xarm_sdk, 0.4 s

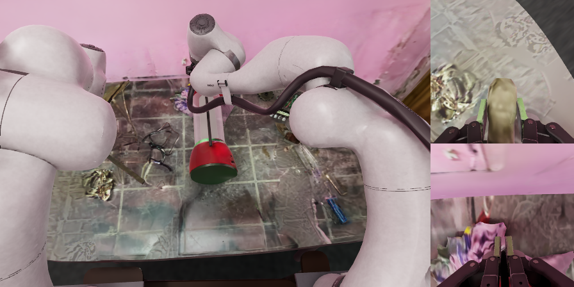R 762 1 76, 35 -1 -94, 1 -100 1, 10. L 465 422 67, -46 35 -82, 60 80 0, 41. Camera 5 9 855, 51 -4 -86, -5 -100 1
right.set_servo_cartesian([762.1, 0.8, 75.6, 179.3, -20.3, 1.1])
right.set_gripper_position(94)
left.set_servo_cartesian([465.0, 421.6, 67.5, 179.7, -35.0, 143.3])
left.set_gripper_position(387)

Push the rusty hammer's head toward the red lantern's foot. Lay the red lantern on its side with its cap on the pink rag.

right.set_servo_cartesian([756.6, 9.6, 72.1, 179.9, -20.0, 2.0])
right.set_gripper_position(0)
left.set_servo_cartesian([464.9, 421.8, 67.7, 179.7, -35.0, 143.2])
left.set_gripper_position(8)
